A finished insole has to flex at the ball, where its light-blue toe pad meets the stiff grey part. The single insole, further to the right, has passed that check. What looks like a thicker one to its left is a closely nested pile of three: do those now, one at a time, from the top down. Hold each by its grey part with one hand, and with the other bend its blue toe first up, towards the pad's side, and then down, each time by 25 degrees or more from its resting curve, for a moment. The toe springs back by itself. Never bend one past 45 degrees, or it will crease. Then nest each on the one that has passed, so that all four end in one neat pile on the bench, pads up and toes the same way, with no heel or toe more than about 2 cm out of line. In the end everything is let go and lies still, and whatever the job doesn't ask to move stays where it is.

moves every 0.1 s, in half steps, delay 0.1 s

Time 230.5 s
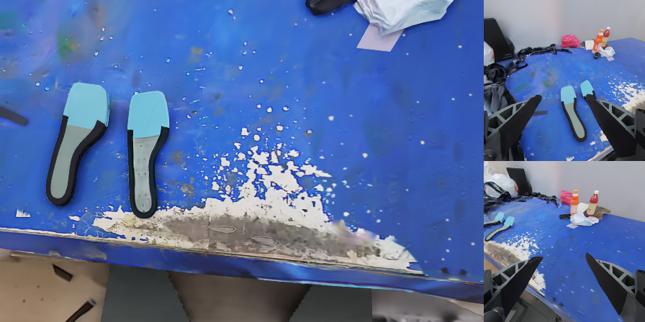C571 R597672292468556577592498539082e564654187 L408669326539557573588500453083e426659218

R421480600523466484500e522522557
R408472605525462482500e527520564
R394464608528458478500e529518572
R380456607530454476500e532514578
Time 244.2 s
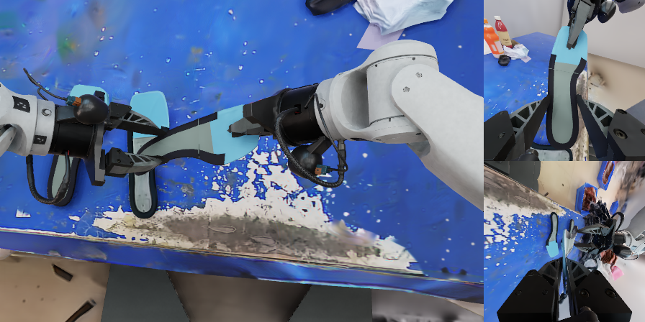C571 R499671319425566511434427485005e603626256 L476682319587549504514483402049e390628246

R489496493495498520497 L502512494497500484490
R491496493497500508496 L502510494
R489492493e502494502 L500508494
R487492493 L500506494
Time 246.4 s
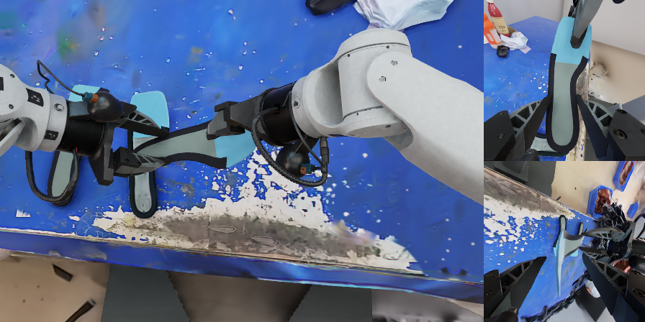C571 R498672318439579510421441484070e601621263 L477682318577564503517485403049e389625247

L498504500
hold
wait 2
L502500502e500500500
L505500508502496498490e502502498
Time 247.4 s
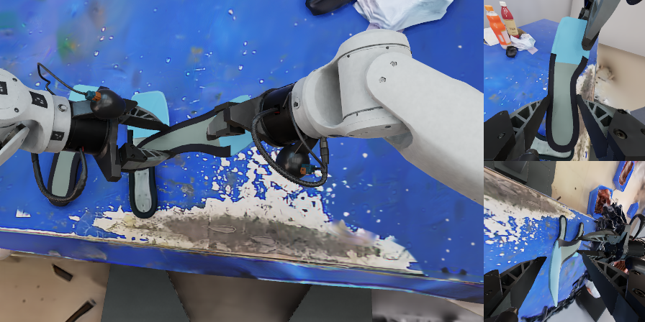C571 R498673318439579510421441484070e601621263 L478683322577562512526486404049e389626246

L519502537501472490490e507516489
L515502539501468490490e507518487
L509506541499464490490e507518485
L501512540497462490490e507518485
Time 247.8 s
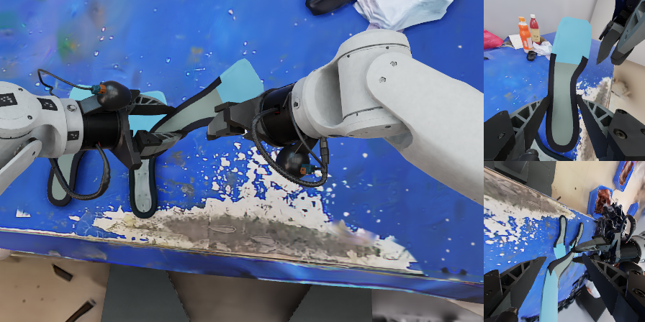C571 R498673318439579510421441484070e601621263 L481684331577557530546485412049e390629244

L491516539495460492490e509518483
L482522533494458494490e508520479
L474530526490456497490e508520477
L467540516488454497490e508518477
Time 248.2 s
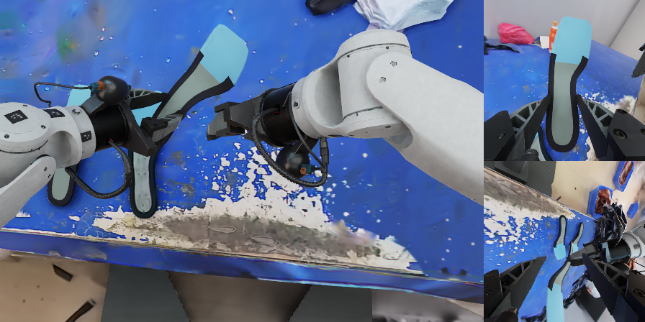C571 R498673318439579510421441484070e601621263 L477688339566555551570480431049e392633241

L461546509486454499490e508518477
L456552497482458503490e510518477
L453554485480460505490e510516477
L450554476478460506490e508514475
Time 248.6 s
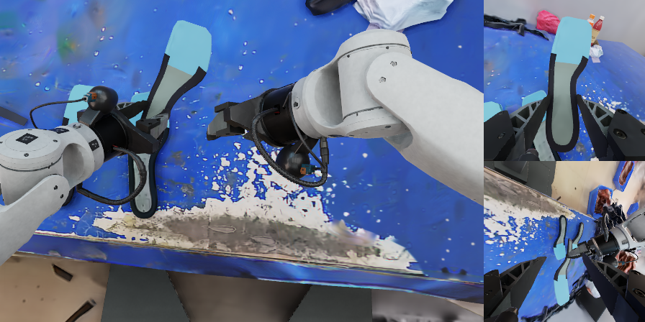C571 R498673318439579510421441484070e601621263 L467698341546563563588476460049e394636236

L451556466478462506490e508514475
L453554459479466508490e508512477
L456552453477470508490e508512477
L460544453479474508490e508510479
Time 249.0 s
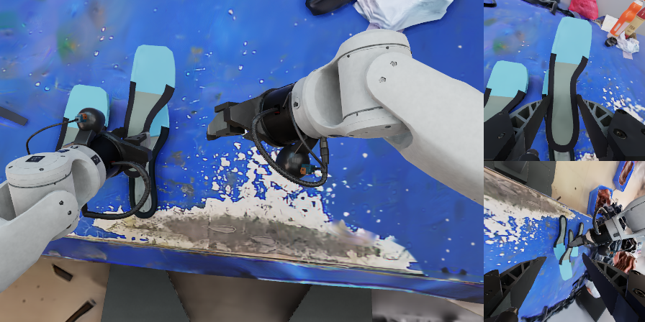C571 R498673318439579510421441484070e601621263 L456710334524575562597478489049e395638232

L464538453480478507490e507508481
L471532456482482507490e505506484
L479524463486486505490e505504488
L486516473490490503490e503504490
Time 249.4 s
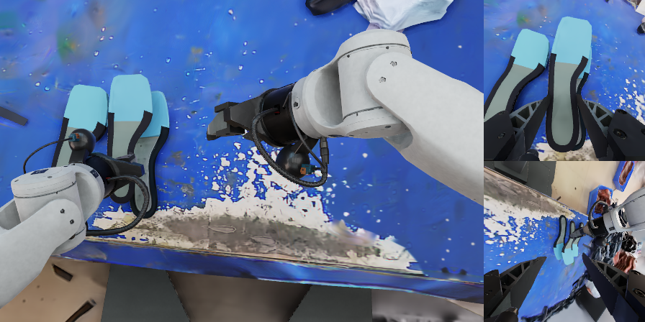C571 R498673318439579510421441484070e601621263 L449717325510584553598484507049e396640229

L493510484496494502490e502502494
L498502494e502500498
hold
hold
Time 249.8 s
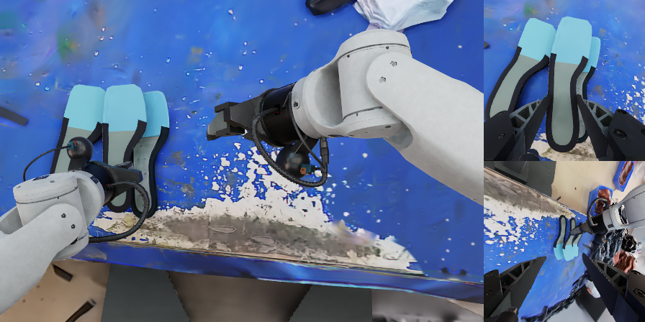C571 R498673318439579510421441484070e601621263 L447719322507586551598485511049e397640227

hold
hold
L512502503
L522504502
L532506502
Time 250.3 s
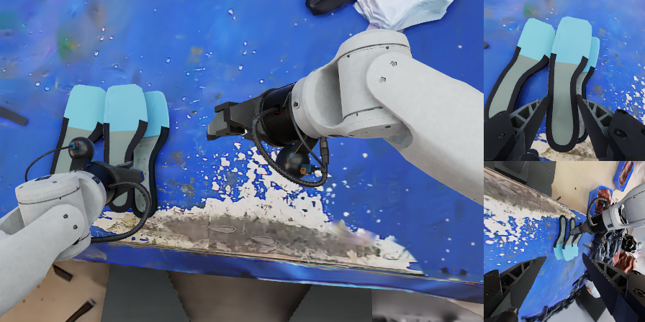C571 R498673318439579510421441484070e601621263 L448719322507586551598485511049e398641227

L530506500
L530510502
L528512502
L524518500
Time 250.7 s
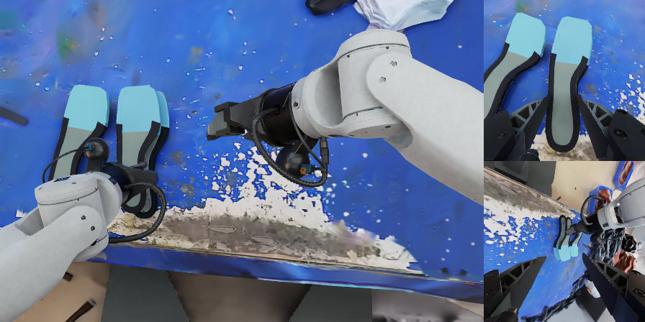C571 R498673318439579510421441484070e601621263 L454721322507586551598485511049e401645228

L518524501
L510516499
L504510500
L502510502
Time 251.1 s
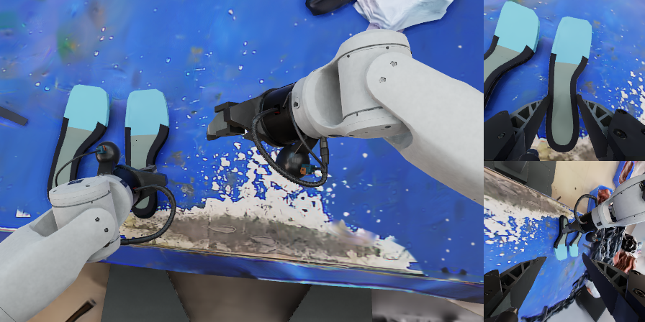C571 R498673318439579510421441484070e601621263 L456724322507586551598485511049e404647229

L502510500500502500523
L502506500500502500523
L500502500500500500519
hold
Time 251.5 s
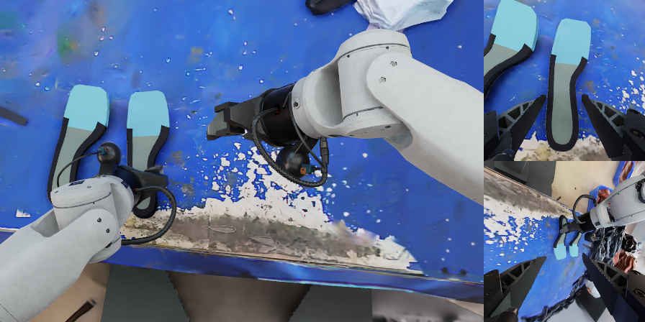C571 R498673318439579510421441484070e601621263 L457725322507586551598485510069e404647229

L500500500
L500498500
L500484500
L500470500
L500456502
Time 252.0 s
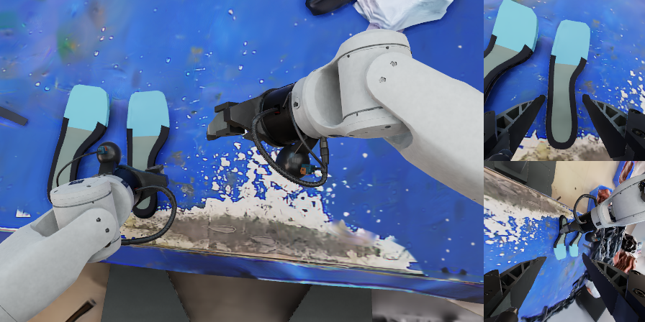C571 R498673318439579510421441484070e601621263 L457724322507586551598485511070e403647229

L500452500
L498462502
L498476502
L498490500
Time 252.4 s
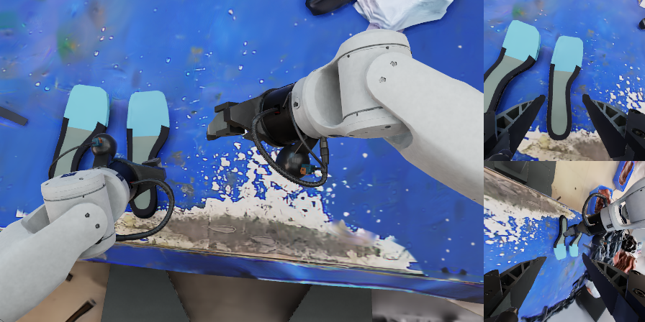C571 R498673318439579510421441484070e601621263 L457716322507586551598485511070e402645229

L500496500
hold
hold
L494500502e498498498
L481502513502504502500e494494496
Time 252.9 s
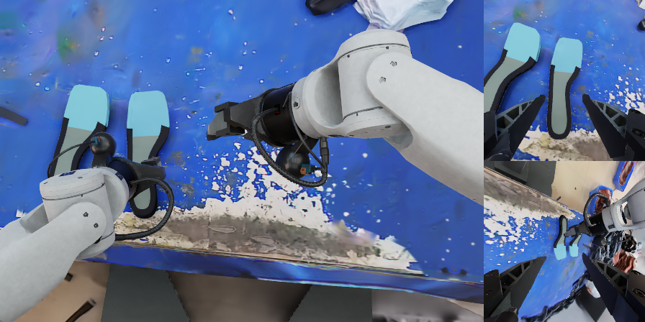C571 R498673318439579510421441484070e601621263 L457715322507586551598485510070e401645229

L462506525504510502500e492492495
L440510533504512504500e487488491
L422514530502512506500e485486491
L413518522499514508500e485484489
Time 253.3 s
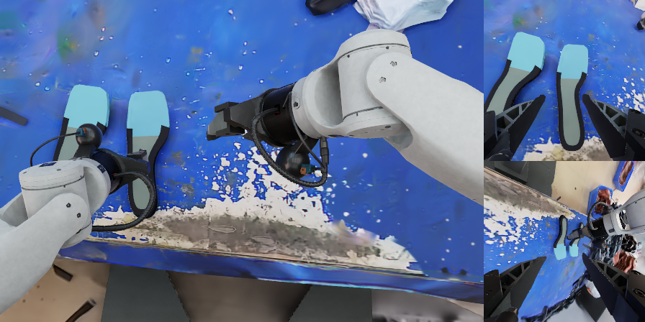C571 R498673318439579510421441484070e601621263 L449716327511584553599486502070e400643228

L405520513494514506500e485484489
L404518503492512505500e485484489
L405516493490508505500e485484491
L419514486488506503500e487486493
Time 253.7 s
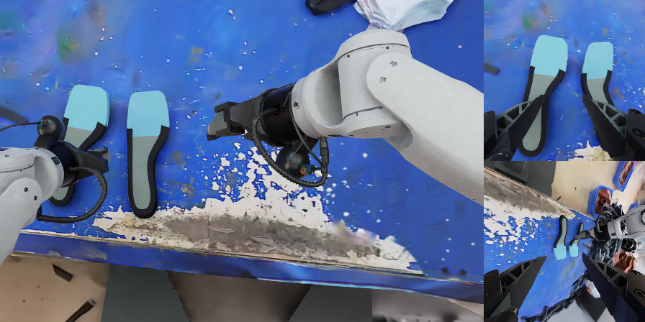C571 R498673318439579510421441484070e601621263 L432719329514587548599489491070e397640226

L435510487490502503500e492490495
L457506491494500502500e494494496
L482504495e498496498
L494502498
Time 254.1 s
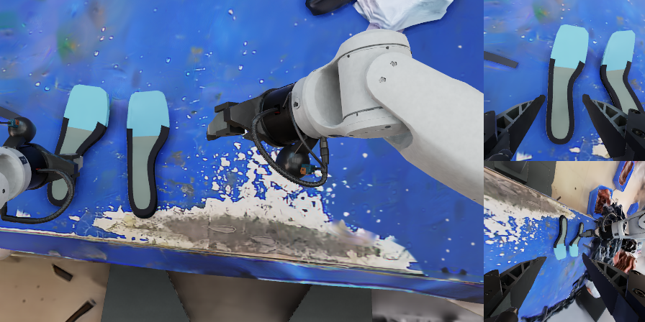C571 R498673318439579510421441484070e601621263 L422721327513589543599490490070e395639225

hold
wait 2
L498508498500500500494
L496516498500500500494
L500522496
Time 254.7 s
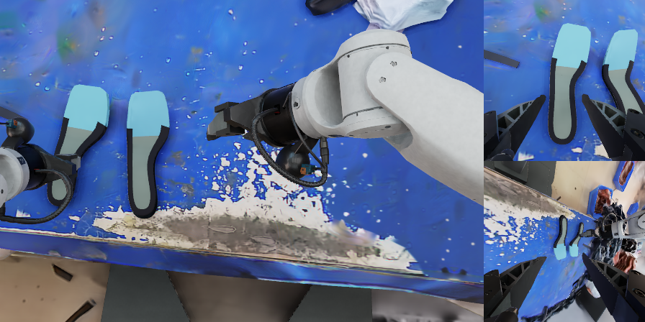C571 R498673318439579510421441484070e601621263 L421722327513589543599490490067e395638225

L502522498e493492511
L506518500e491488513
L500512500
L500504502500500500460
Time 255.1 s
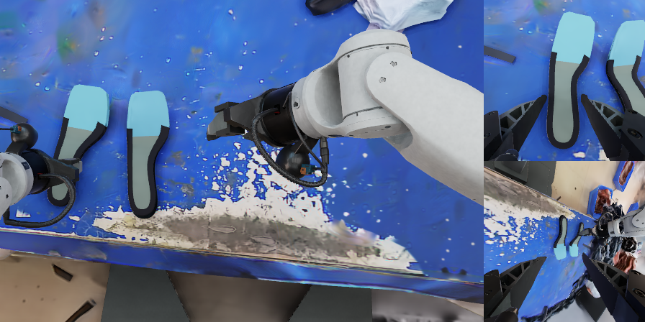C571 R498673318439579510421441484070e601621263 L421726327513589543599490490065e394638227

L500502500500500500460
L502502500500500500460
L502500500500500500460
L502496500500500500460e492490505
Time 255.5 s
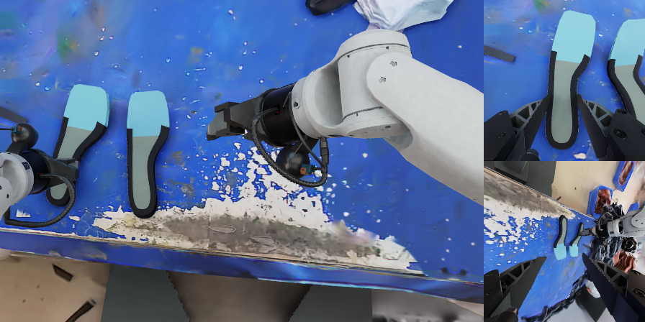C571 R498673318439579510421441484070e601621263 L421726327513590543599490490049e394637227

L502492500500500500460
L500482500
L502474502
L518468499504510498490
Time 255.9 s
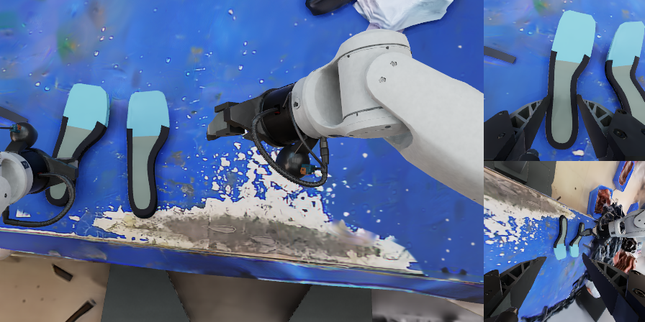C571 R498673318439579510421441484070e601621263 L421724327513590542599490490049e393635228

L536468495506520494490e472460506
L549464488506530494490e467450512
L555460486506536494490
L559456488507538491490
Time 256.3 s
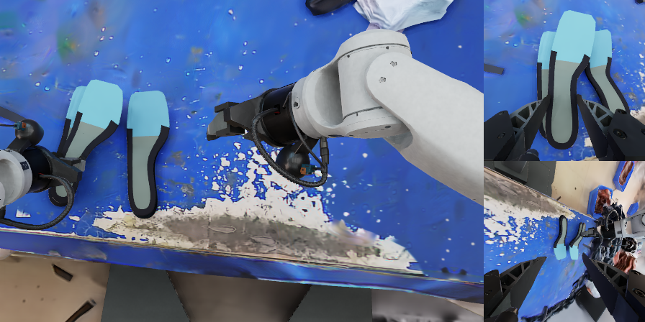C571 R498673318439579510421441484070e601621263 L429717325524587543596486474049e388628229

L557458488507538491490
L557458488507538491490
L559456490507538491490
L560456492509538491490
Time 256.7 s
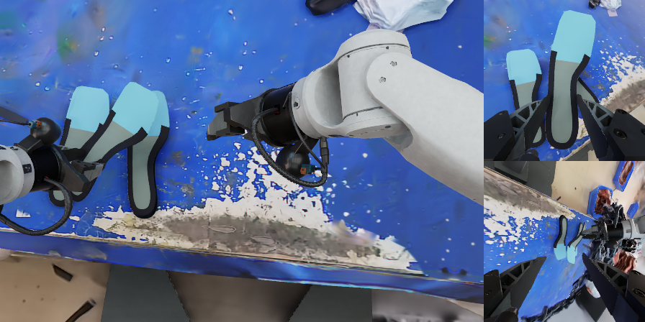C571 R498673318439579510421441484070e601621263 L442709323541583538584482448049e385621232

L560454494509536489490
L560456492507536489490
L560454494509538491490
L562454495509538491490
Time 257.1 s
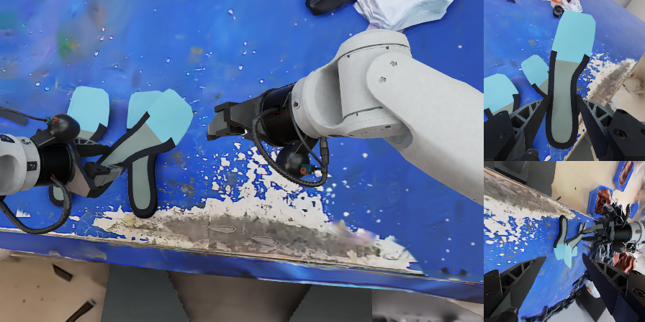C571 R498673318439579510421441484070e601621263 L454700320556577529565480427049e384619235

L562452495509536489490
L564452497509536489490
L562454497509536489490
L560454500509538489490
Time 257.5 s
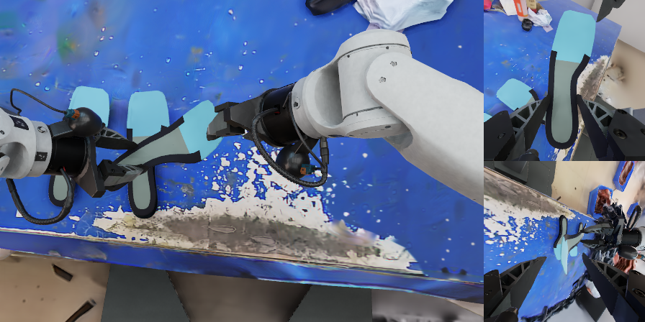C571 R498673318439579510421441484070e601621263 L466692318568572516541480411049e385621240

L556458500509538489490
L542468505507526491490
L529478506506516494490
L512490503504506496490
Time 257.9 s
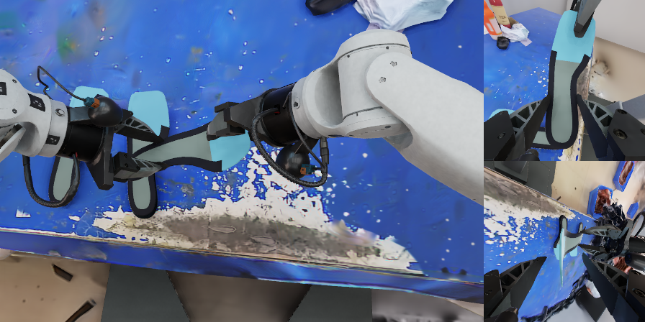C571 R498673318439579510421441484070e601621263 L475685317574567503519483403049e389625246

L506496502
hold
hold
hold
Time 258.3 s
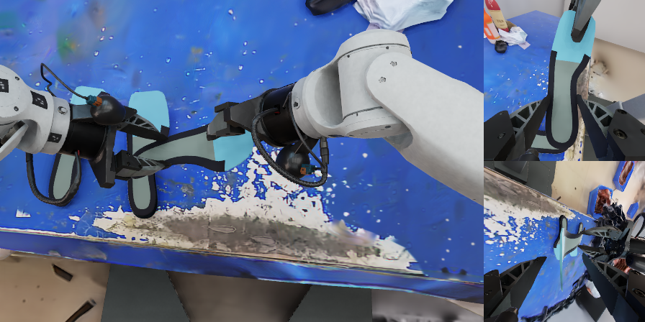C571 R498673318439579510421441484070e601621263 L476684317575566503518484403049e389625247

R500500500500500500460 L500496502498500502490
R500500500500500500460 L496494504
R500500500500500500460 L496492506
R500500500500500500463 L498496504500498500490
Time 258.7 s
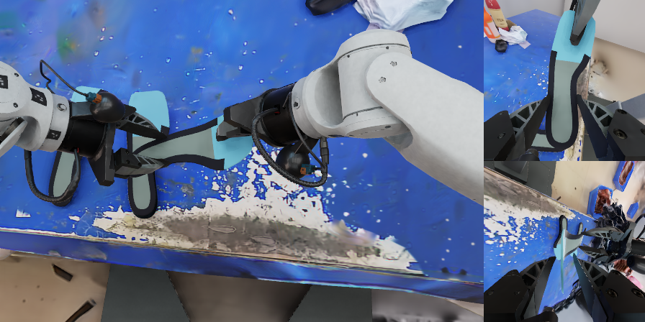C571 R498673318439579510421441484031e601621263 L476683317574567502518483403049e389625248

R500500500500500500476 L498498504
R500500500500500500494
hold
hold
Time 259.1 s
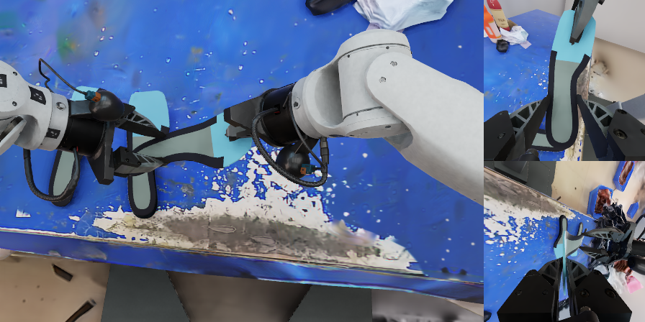C571 R498673318439579510421441484004e600621263 L476683318574567503519483403049e389625248

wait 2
R500502500501500488497 L500498500499500512490
R498506500500500476497 L502496500500500524490
R496504502502500472496 L504494504502500526490
R498506502502500474496 L506492506502500524490
R498506502502500478496 L508492505501502520490
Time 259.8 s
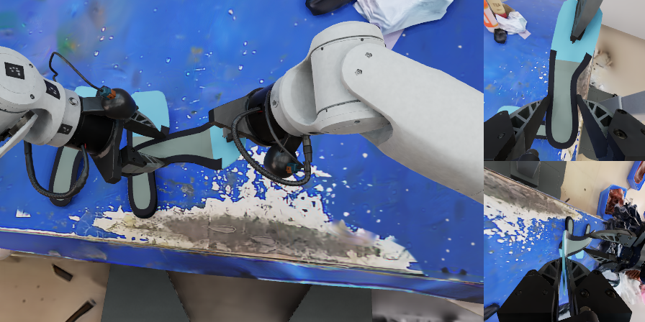C571 R497673318451587510413453485005e596620269 L476683317563578502522485404049e390624251

R498508502503500480496 L508492505501502518490
R498510500500500478496 L508492503501502518490
R500508500501500480496 L510490503501502516490
R502506500501500488496 L510490503501502508490
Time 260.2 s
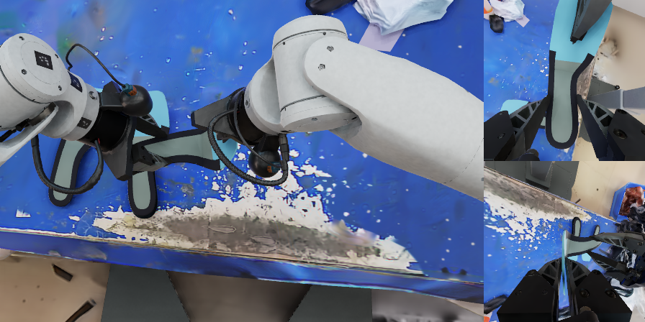C571 R496674318464592511408465484005e591618274 L476683318551586501524487404049e392624255

R504506500e498488506 L508492501
R504508498e502490504 L506494500
R504508498 L506494500
R504508498 L506494500
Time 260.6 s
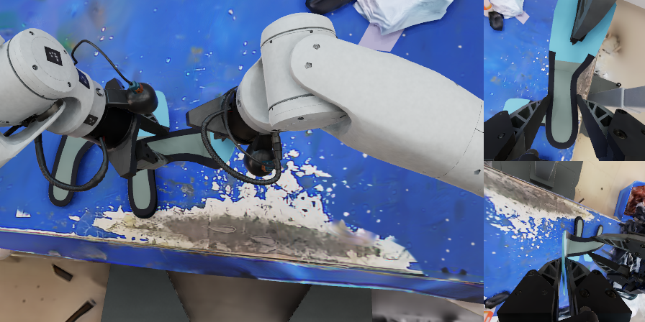C571 R496674319466593512407468484005e590616276 L476682318549587502524488404049e392624257

R504508498 L506494500
R506508496 L506494500
R506508496 L506496500
R506506496499500508496 L504498498501500490490
R508504495497500516496 L500500498503500482490
R508504493495500520496 L496504494500500478490
R506504494498498522496 L494506494498500476490
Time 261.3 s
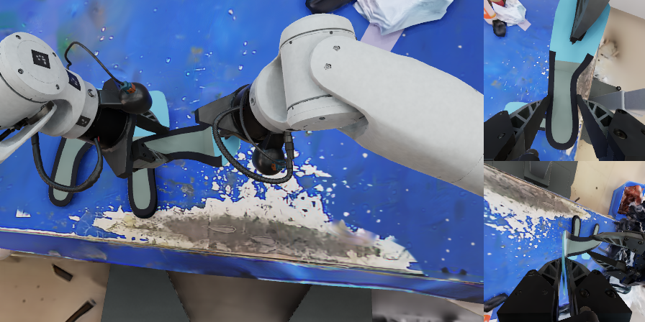C571 R497673319459590512409461484005e593617273 L476682319556583503523488403049e391624254

R504502494498498524496 L494508494498500476490
R506500494496500522496 L494508494500500476490
R504498494496500526496 L496510494500500472490
R502498494496500532496 L494512496500498468490
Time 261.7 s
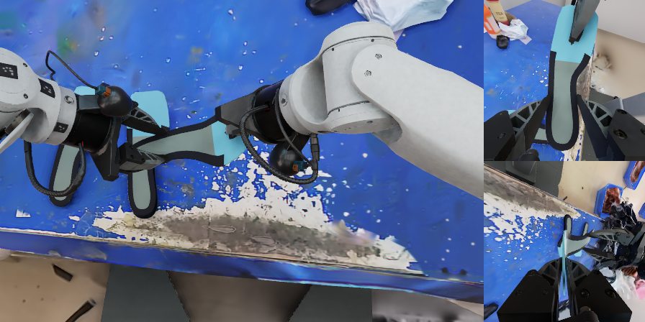C571 R498672319444582511417446484005e599619266 L476682319570571503519485403049e389625249

R499500492498500522496 L493514492497498480490
R497498492498498524496 L497514492496498478490
R494492496499498534496 L498512498500498468490
R493494492495500536496 L500516494497500466490
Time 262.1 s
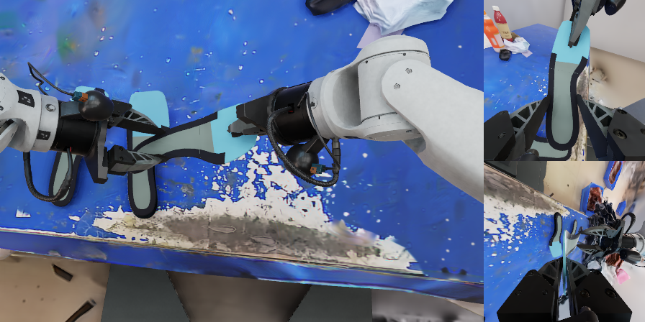C571 R499672320429570511430431484005e603621259 L476682319583555504516483403049e390627246

R491494491495498534496 L503516492498500470490
R489494493497498520496 L504514494499498484490
R489494491499498508496e502496500 L501514492
R487490493e502492506 L502508494
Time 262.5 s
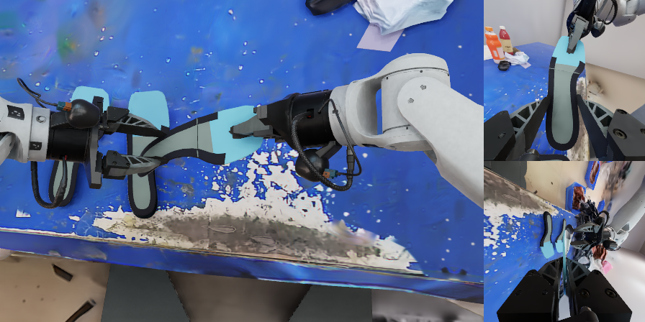C571 R499672319419557510442420486005e605624254 L476683319591540504513480403049e392631245

R487488493 L502508496
R487488493 L502508496
R487488493 L500508496
R487488493 L500508496
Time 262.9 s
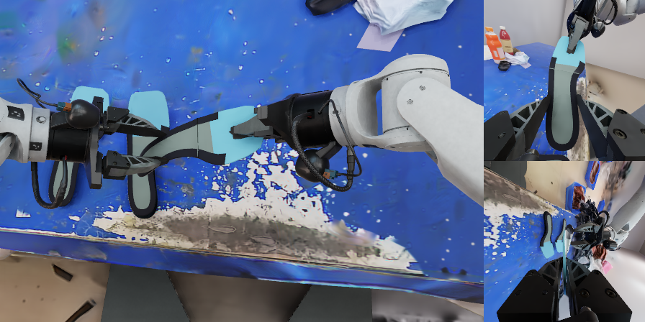C571 R499672319419557510442420486005e605623254 L476683319591540504513480403049e392631245

R487488493 L502508496
R487492493499498492496 L500508494499500510490
R489494493501498482496 L500506496497500520490
R488494495502496474496 L498502496500502528490
R490496495502496472496 L498502496500502530490
R490496495502496472540 L496500496500500530490
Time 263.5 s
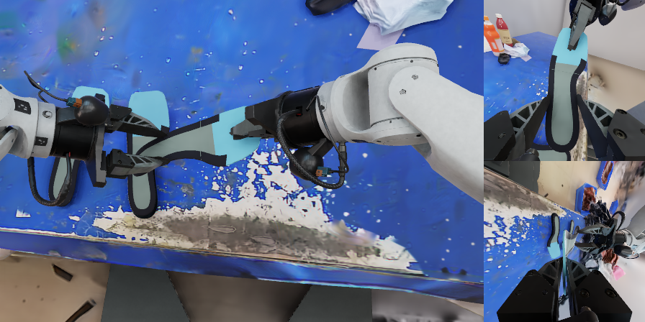C571 R499673319429569510430430486005e604621258 L476683318585553504516481403049e390628246

R492500495502498474540 L496500496500500528490
R494498498503498486540 L494504498501500516490
R496496498502498496536 L494508500502500506490
R500500500500500500523 L492514499
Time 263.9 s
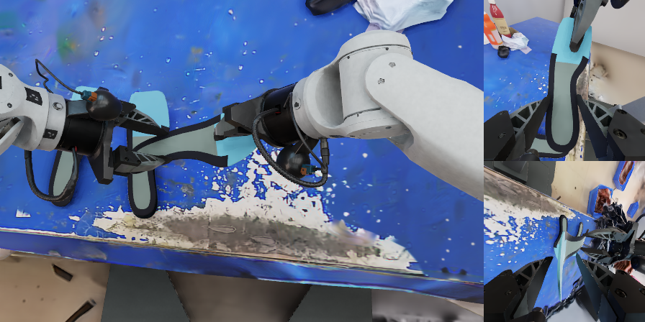C571 R498673318439579510421441485053e601619263 L477681318577563504517484403049e389625247

R498500500500500500510 L490514499
L490514497
L492514497
L494510498
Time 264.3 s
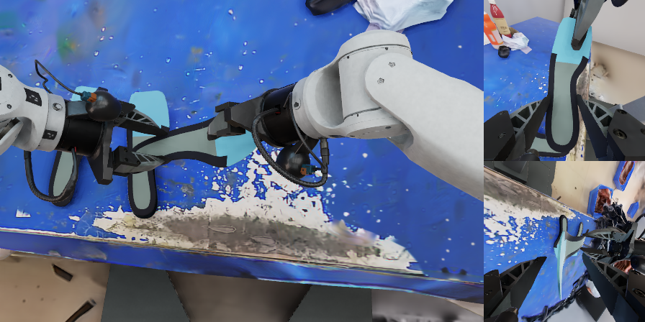C571 R498673318439579510421441485070e601619263 L476682318577564504518485403049e389625247

L496506500
L496504500
hold
hold
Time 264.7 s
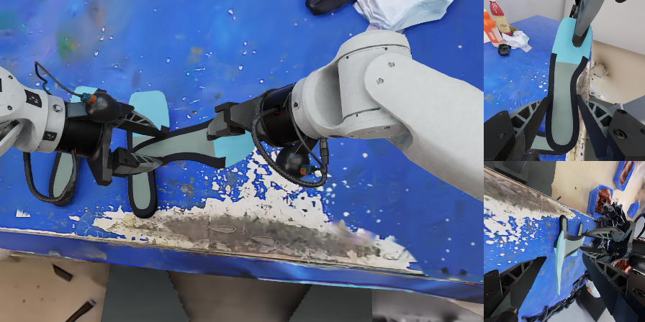C571 R498673318439579510421441485070e601619263 L476683318576564504518484403049e389625247

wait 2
L502500502e500502502
L507500508500496498490e502504500
L511498517502490496490e502506498
L518498523504484494490e504508494
L520498527503480492490e503510492
L520498531503478490490e505514492
